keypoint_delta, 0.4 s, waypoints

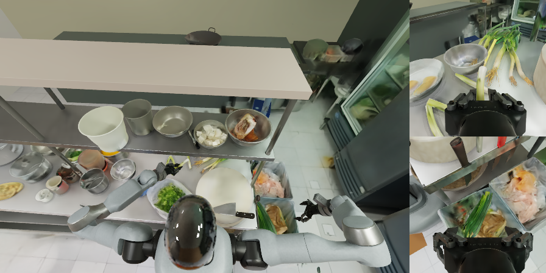R 564 1152 354, -31 93 22, 59 1 81, 100. L -167 1143 666, 53 56 63, 73 7 -68, 25. Camera 1249, 0 77 63, 100 0 0

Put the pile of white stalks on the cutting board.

R501500500496500497501500504 L621471488529494447577495430
